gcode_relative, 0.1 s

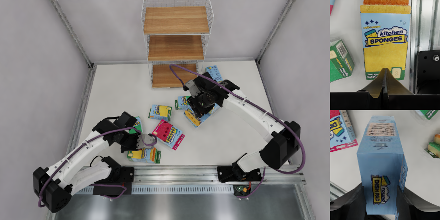R 251 -116 187, 29 29 -91, 66 -75 -3, 38. L 101 187 112, -3 -41 -91, -100 7 0, 0. Camera -158 15 939, 49 3 -87, 0 -100 -4

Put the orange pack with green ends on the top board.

T1 G91 G1 X3.5 Y0.4 Z3.1 A2.9 B-0.8 C-2.8 S0.0
